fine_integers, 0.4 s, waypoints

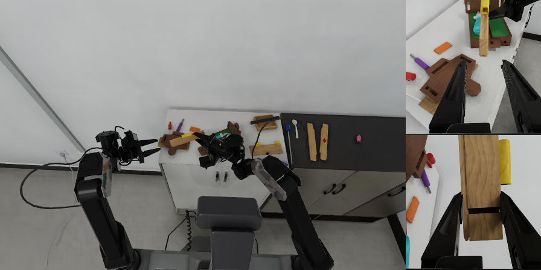R 445 91 129, 51 86 -4, -1 5 100, 38. L 395 253 138, 43 -89 -16, -90 -42 -5, 37. Camera -84 50 927, 56 2 -83, 3 -100 0
44547,9139,12921,5024,19612,18635,3803,39495,25301,13825,16557,-11035,14549,3669

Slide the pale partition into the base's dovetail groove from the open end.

44493,11367,13395,3845,19810,18572,0,39391,25218,13720,16576,-11031,14487,3640
